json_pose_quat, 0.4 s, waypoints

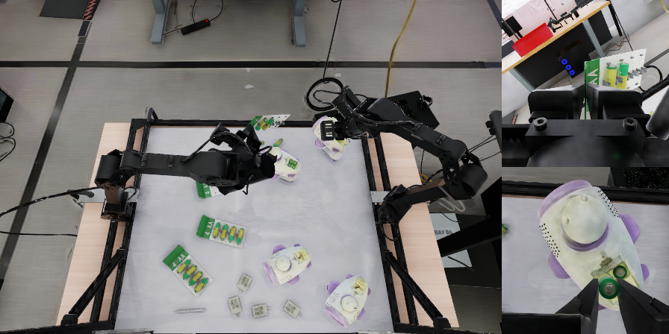R 233 -288 182, 37 3 -93, 8 -100 -1, 13. L 162 18 327, 96 -20 -21, -27 -84 -47, 1. Camera -287 16 1031, 42 0 -91, 1 -100 1
{"right": {"position": [0.233, -0.288, 0.182], "rotation": [0.010, -0.981, -0.037, -0.189], "gripper": 0.013}, "left": {"position": [0.162, 0.018, 0.327], "rotation": [0.092, -0.730, 0.267, -0.622], "gripper": 0.001}}

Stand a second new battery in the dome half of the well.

{"right": {"position": [0.233, -0.289, 0.174], "rotation": [0.011, -0.981, -0.035, -0.188], "gripper": 0.000}, "left": {"position": [0.162, 0.017, 0.327], "rotation": [0.091, -0.731, 0.267, -0.622], "gripper": 0.000}}
